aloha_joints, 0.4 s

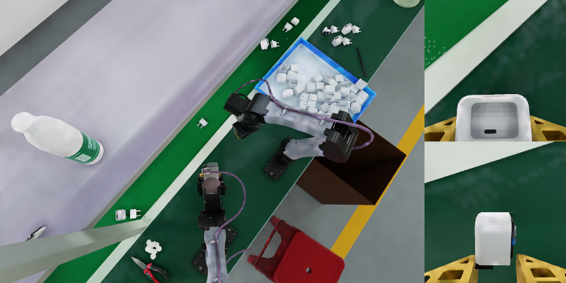R joints 10 72 51 -66 -2 26, 194 -189 93, 3 5 -100, -28 -96 -6, 23. L joints -47 59 17 -1 0 0, 192 27 56, 50 -53 -69, -73 -68 0, 38. Camera 108 115 1001, 17 -20 -96, -77 -63 0
[-0.812, 1.034, 0.299, -0.026, -0.002, 0.003, 0.41, 0.177, 1.256, 0.885, -1.160, -0.042, 0.462, 0.25]

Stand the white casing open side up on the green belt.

[-0.724, 1.150, 0.313, 0.143, 0.227, 0.192, 0.35, 0.140, 1.435, 1.048, -1.350, -0.236, 0.961, 0.19]
